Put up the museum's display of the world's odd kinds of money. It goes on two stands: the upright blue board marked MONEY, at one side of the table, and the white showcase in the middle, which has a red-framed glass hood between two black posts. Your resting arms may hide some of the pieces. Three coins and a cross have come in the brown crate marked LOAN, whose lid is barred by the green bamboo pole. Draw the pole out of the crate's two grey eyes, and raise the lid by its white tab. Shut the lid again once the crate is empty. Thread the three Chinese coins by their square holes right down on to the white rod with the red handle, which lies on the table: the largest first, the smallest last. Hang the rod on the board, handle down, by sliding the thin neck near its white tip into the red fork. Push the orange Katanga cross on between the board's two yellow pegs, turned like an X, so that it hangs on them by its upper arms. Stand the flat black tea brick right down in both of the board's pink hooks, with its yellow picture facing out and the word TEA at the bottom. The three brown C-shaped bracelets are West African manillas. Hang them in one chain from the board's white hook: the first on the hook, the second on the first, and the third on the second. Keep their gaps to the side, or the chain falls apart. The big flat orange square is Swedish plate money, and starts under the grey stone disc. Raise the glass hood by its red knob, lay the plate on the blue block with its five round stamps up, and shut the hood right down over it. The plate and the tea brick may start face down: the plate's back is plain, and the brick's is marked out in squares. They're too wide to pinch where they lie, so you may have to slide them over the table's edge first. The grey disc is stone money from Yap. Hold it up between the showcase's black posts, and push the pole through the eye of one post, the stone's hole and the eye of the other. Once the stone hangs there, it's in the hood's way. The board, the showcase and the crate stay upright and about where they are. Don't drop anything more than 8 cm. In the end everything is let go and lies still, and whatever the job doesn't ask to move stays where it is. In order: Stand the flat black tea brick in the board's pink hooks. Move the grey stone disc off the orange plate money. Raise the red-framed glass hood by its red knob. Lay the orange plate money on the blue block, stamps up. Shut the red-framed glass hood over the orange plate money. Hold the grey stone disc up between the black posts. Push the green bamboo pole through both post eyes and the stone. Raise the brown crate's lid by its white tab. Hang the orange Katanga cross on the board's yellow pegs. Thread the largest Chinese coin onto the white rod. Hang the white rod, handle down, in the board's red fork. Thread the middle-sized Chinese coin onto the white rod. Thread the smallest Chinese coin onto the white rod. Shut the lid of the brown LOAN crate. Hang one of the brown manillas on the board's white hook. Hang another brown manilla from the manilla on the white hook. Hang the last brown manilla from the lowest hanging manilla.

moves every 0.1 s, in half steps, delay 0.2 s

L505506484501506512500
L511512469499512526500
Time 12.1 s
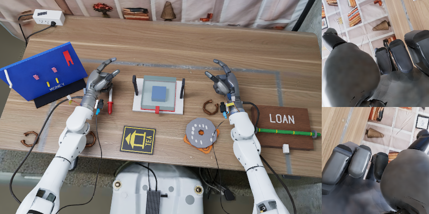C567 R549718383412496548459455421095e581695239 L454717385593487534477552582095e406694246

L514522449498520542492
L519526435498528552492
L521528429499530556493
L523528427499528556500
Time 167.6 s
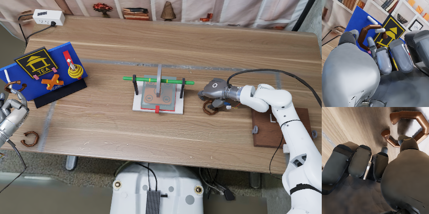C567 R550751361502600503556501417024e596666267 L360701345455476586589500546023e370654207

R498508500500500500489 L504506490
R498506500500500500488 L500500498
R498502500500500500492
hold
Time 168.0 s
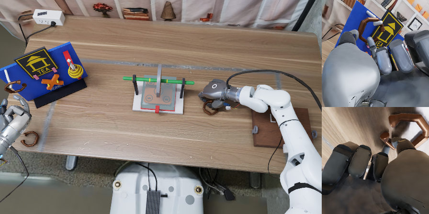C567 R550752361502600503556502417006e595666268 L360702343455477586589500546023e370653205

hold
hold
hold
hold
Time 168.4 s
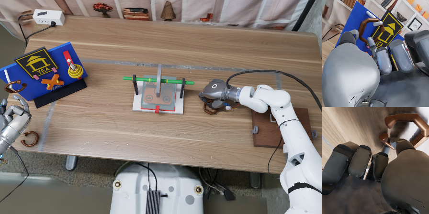C567 R550752361502600503556502417006e596666268 L360701343455476586589501546023e370653204

hold
R498476500
R498450500
R498436504
R500436508
R500460504
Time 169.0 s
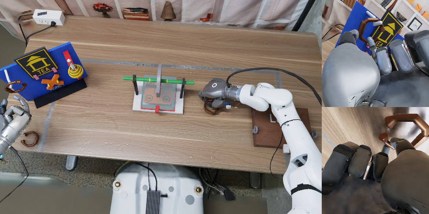C567 R550746361503600502556500417006e597665267 L360702342455477586589501546023e370653204

R500482504
R500492504
R500494504
R500494502
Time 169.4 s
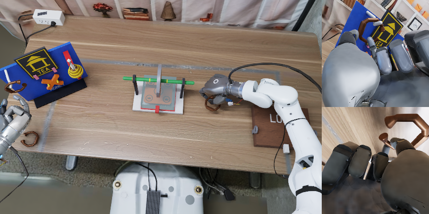C567 R550742361502600503556501417006e599663266 L360702342455477586589501546023e370653204

R500494502
R500494502
hold
hold
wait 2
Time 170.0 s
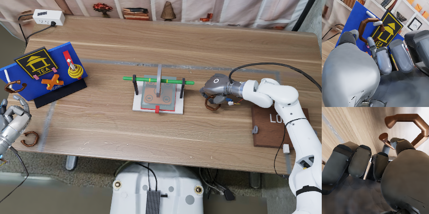C567 R550741361502600503556501417006e601663263 L360702342455477586589501546023e370654205

R495488472498502506498 L528508507498502490500
R488476447497504514498 L555518514493506480500
R468464417493508522498 L597526520489512468500
R449454400489510531498 L619528525486514461500
R414448422484510535498 L635528524484516461500
R392450451480512535498 L635526524484516461500
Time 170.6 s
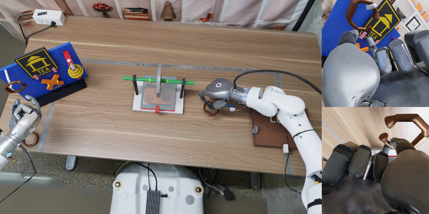C567 R544732348485599499550507414006e607664254 L376707345457493590589485542023e370654207

R377446474476510541498 L637520520482516461500
R377446482472508543498 L637516518480516461500
R387452487466510546498 L637508516478518463500e505524528
R391456487462508546498 L637504514476518463500e507528530
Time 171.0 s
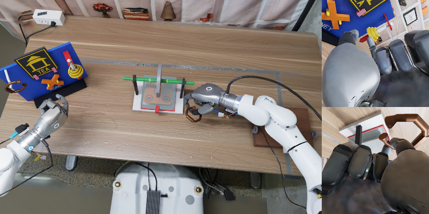C567 R521720342457589485541504409006e607667249 L402713349467517593586465537023e370657213

R415472488468504538498 L635494510476518463500
R436478491475504529498 L636490506474520465500
R468492497487504515498 L634488498470522467500
R488502497 L634482494470524467500
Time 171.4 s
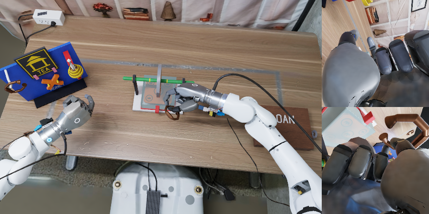C567 R503712340434568470536494407006e602674251 L429715349486543589579450536023e372661219

R498504498 L632476488470526467500e514530549
R498502498 L629472484468526467500e519534555
L627464480467528470500
L625462474465530470500
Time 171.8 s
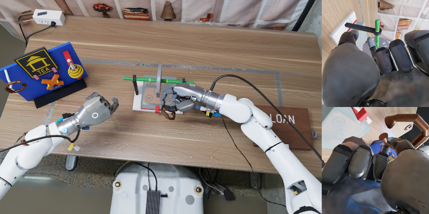C567 R502712340432567469536493407006e600675251 L456714345514564576572441537023e374666229

L617460471465530472500
L613460467465532472500
L608460463465534474500
L604460461463534474500
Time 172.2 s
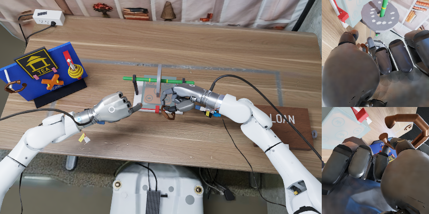C567 R502712340432567469536493407006e600675251 L480708336544575549567436539023e380672242

L583466470471528479500
L563474477477522485500
L532486491488512493500
L510494502
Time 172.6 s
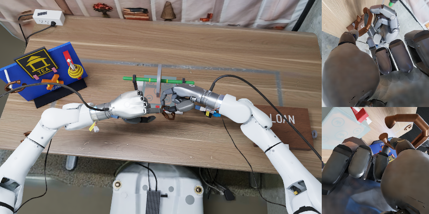C567 R502712340432567469536493407006e600675251 L497701327563575520565435540023e388677254

L500498506
hold
hold
hold
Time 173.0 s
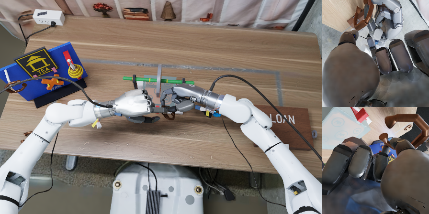C567 R502712340432567469536493407006e600675251 L499701327564575518565435540023e391678257

hold
L508514504504500498500
L514528507508502494500
L520530509506502494500
L522524509
L516514507
L510508506
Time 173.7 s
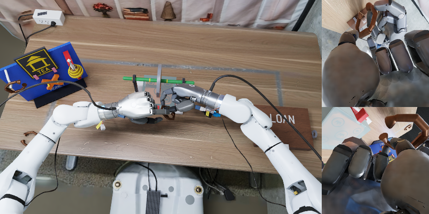C567 R502712340432567469536493407006e600675251 L502706329566572520564432536023e394680258

L504502504500498500475
L500500502500500500475
L500498500500500500493
L500498500500500500493
